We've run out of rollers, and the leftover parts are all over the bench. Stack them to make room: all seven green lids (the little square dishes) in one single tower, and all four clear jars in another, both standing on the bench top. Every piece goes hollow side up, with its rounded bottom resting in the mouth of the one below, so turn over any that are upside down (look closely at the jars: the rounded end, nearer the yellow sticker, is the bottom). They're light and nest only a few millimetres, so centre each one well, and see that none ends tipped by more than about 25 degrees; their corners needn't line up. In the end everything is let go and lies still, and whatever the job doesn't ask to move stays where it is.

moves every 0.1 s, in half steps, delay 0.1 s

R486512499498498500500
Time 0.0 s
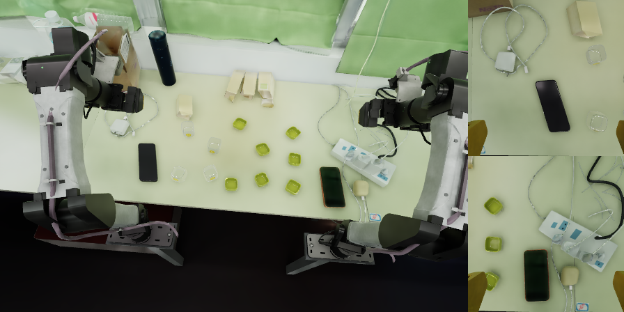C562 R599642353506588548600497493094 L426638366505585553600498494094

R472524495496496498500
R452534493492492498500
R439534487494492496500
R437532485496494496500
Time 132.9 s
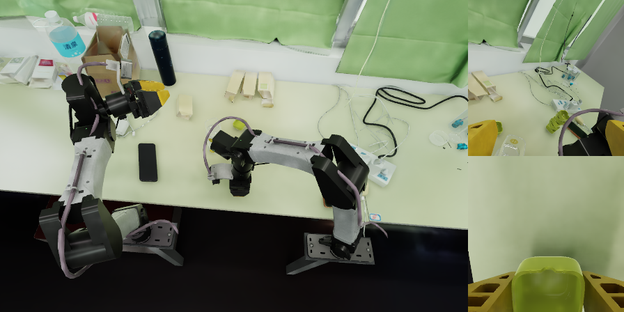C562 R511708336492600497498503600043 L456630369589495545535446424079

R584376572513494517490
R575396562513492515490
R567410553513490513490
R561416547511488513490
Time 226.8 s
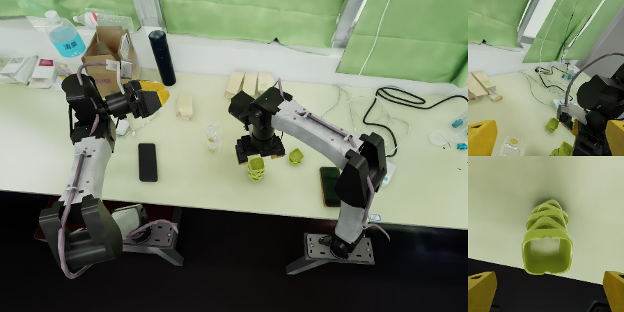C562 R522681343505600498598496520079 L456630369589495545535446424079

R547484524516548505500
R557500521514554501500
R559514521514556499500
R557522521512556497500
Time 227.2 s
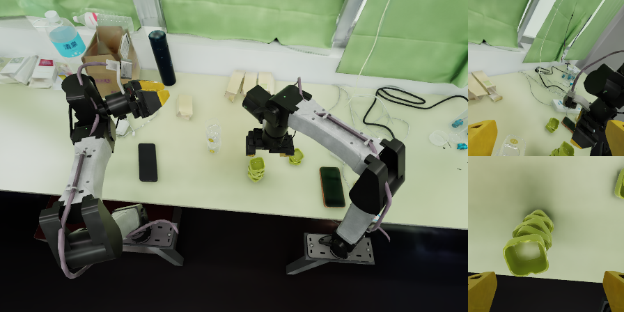C562 R528678346501600505600499498079 L456630369589495545535446424079

R559522519512556497500
R559520521514556499495
R559522521514556499495
R559522519514558499494
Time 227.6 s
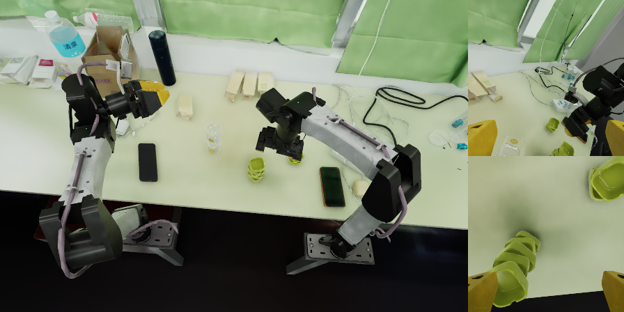C562 R536682350502599512596502473076 L456630369589495545535446424079

R557526519514558499500
R557528519514558499500
R559528521512558497500
R559530519512556497500
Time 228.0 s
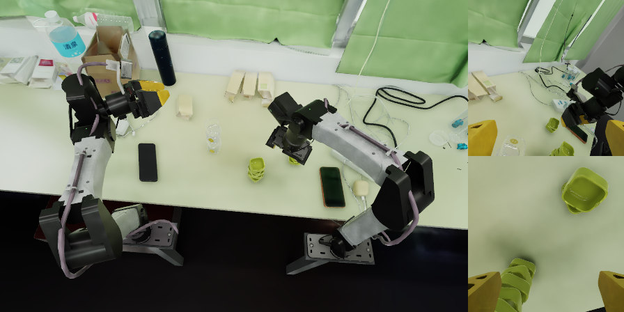C562 R543686353504598518585507448072 L456630369589495545535446424079

R555530519512554499500
R541520512510542497500
R537518512508538498500
R531520512510534497500
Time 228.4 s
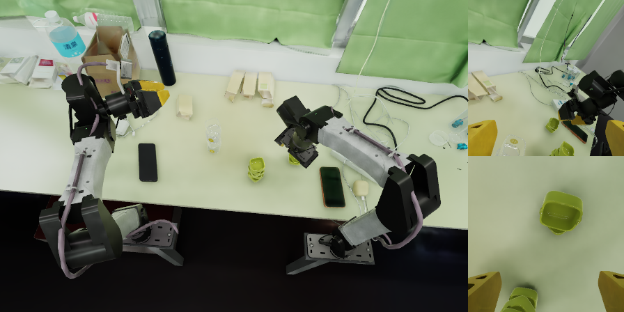C562 R549690356507597522572510431072 L456630369589495545535446424079

R533522512508534498500
R530520508506530498500
R524512507506522498500
R518512507504518496500
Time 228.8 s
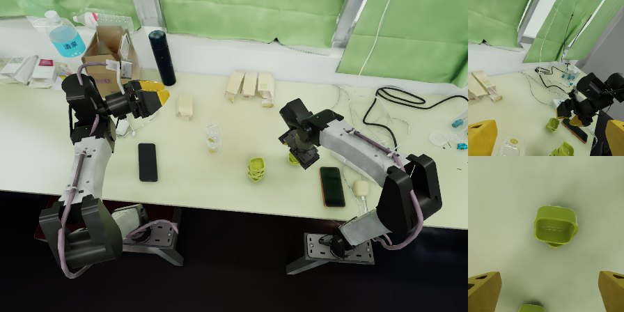C562 R552693358510596525562514423072 L456630369589495545535446424079

R516514507504518496500
R517518509504518496500
R518524507504518496500
R518522505502516496500
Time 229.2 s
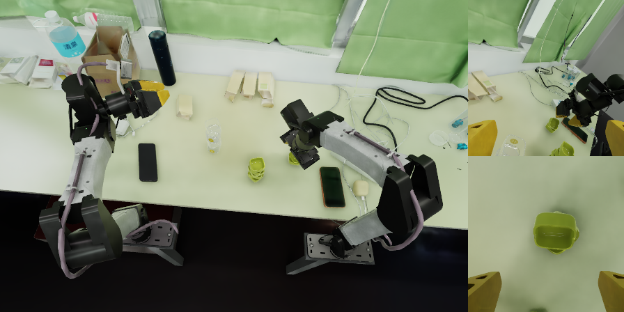C562 R553693359510596527557516419072 L456630369589495545535446424079

R516518501500512494500
R514514501500510494500
R512512501500508494500
R510512501500508494500
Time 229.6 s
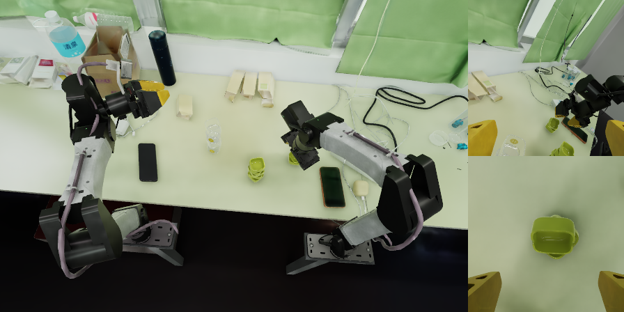C562 R554694360511596527554517418072 L456630369589495545535446424079

R510512501500506494500
R508512502498504496500
R506510500
R504510500
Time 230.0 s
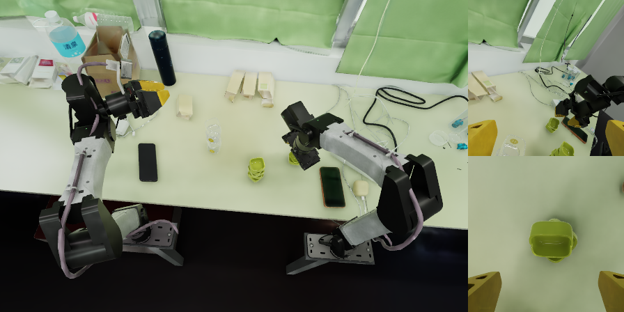C562 R555695360513595527553517417072 L456630369589495545535446424079

R502508500
R500504500
hold
hold
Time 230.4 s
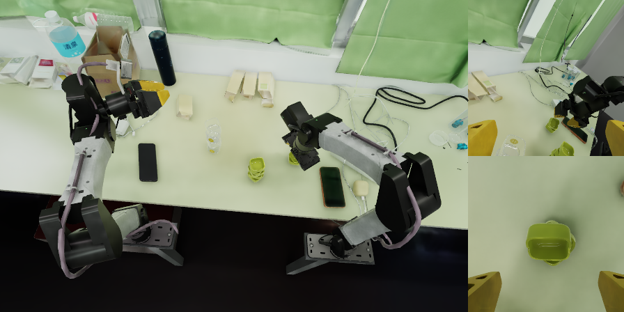C562 R555696360514596526552515416072 L456630369589495545535446424079

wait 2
R502518508498500502494
R507534512494500502494
R509544512490500503500
R502532502490496503500
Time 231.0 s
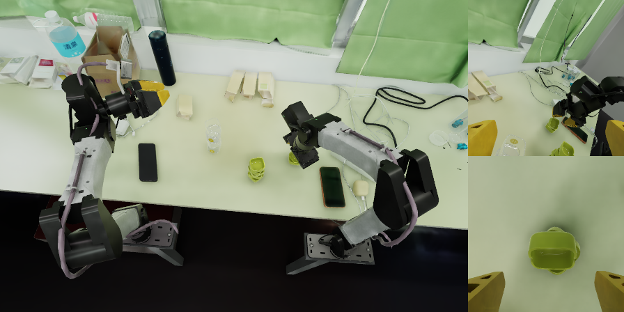C562 R556699362514596526550515415067 L456630369589495545535446424079

R498524502494494504500
R496522502496494504500
R498524502494494504500
R498524498492494502500
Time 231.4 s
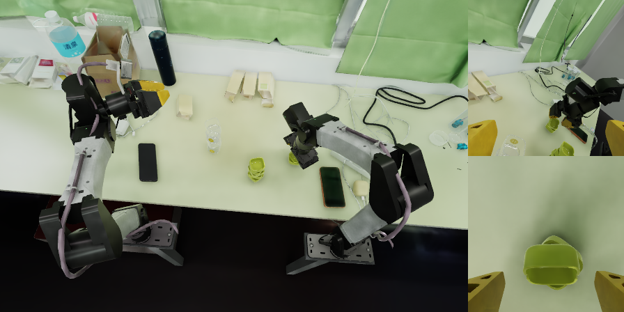C562 R557703363514596523549514414067 L456630369589495545535446424079

R496520500494494502500
R496520500496494504500
R496520500496494504500
R496518498496494502500
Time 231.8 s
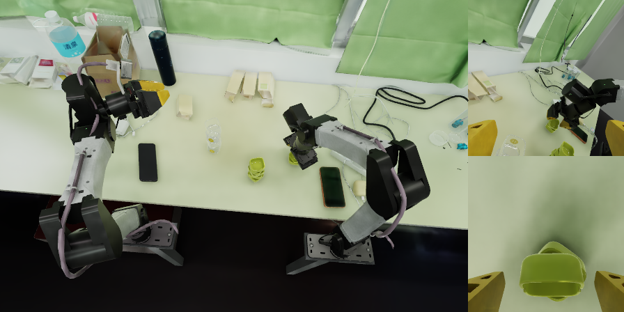C562 R558706364513597522549513414067 L456630369589495545535446424079

R494512496496494502500
R494508496496494502500
R494504496498494502500
R494504496498494502500
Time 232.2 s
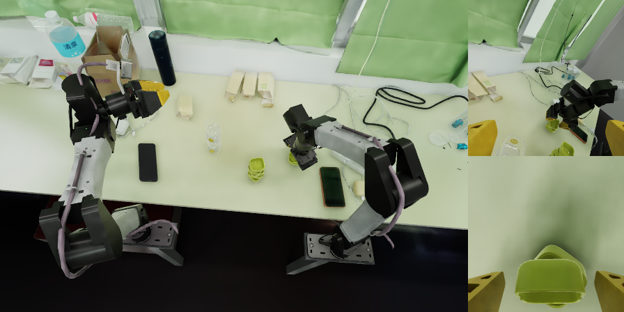C562 R558708364513597521549513414067 L456630369589495545535446424079

R496504496498494502500
R496502496498494502500
R496502496
R496500498
hold
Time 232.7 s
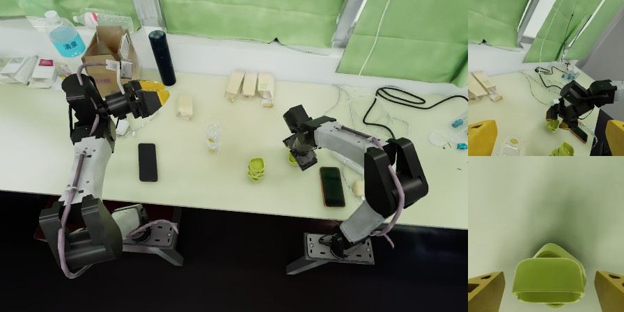C562 R557708364512597521551512415067 L456630369589495545535446424079

hold
hold
hold
R500498500500500500467
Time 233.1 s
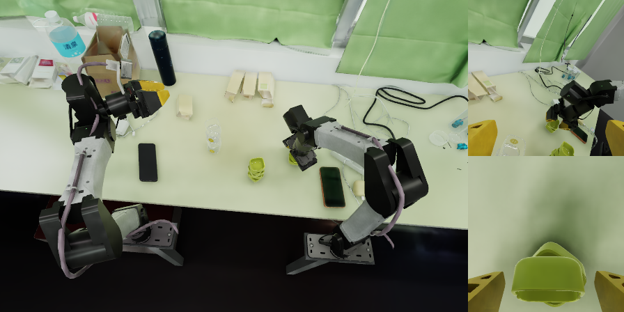C562 R557708364511597521551512415067 L456630369589495545535446424079

R500498500500500500467
R500498500500500500485
R500498500500500500491
R500498500500500500491
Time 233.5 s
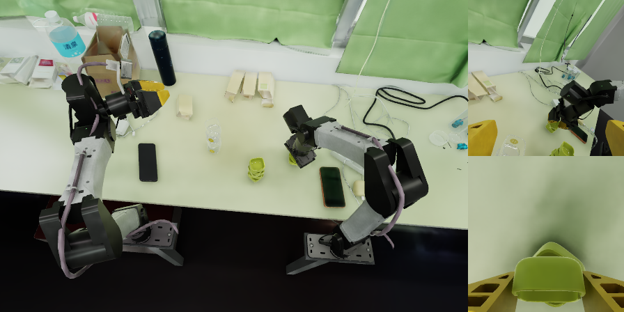C562 R557708364511597520551512415044 L456630369589495545535446424079

R500498500500500500491
R500482500
R500466500
R498454492494494506490
R493442488491490515490
R491450478487484523490
R488464467481480529490
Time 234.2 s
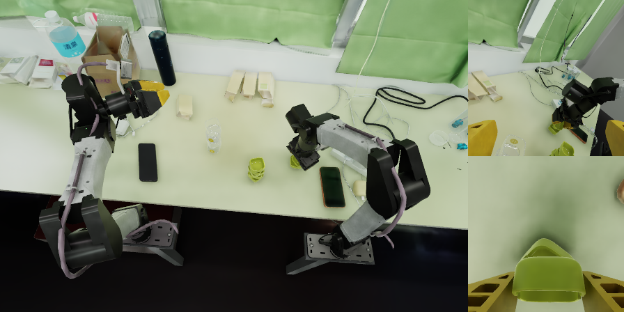C562 R559705358510599511553504415044 L456630369589495545535446424079

R486484455476476529490
R485496451474474531490
R485506451476474531490
R487514451475476527490
